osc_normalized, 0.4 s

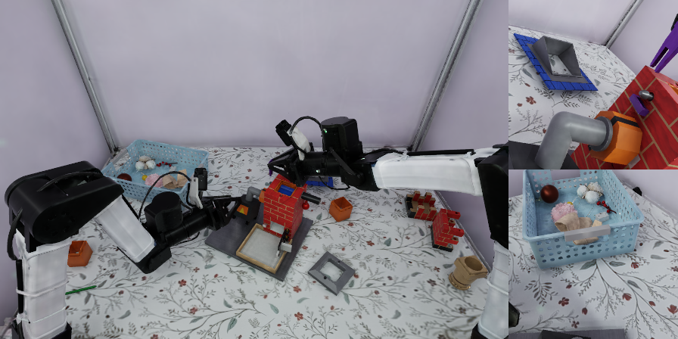R 401 -25 208, 45 82 -36, 87 -49 -1, 19. L 351 85 127, 65 -76 -6, -63 -57 53, 49. Camera -184 17 678, 77 1 -64, 1 -100 -1

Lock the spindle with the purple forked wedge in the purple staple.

[0.008, -0.009, -0.001, 0.000, 0.000, 0.000, 0.84, 0.000, 0.000, 0.000, 0.000, 0.000, 0.000, -0.06]
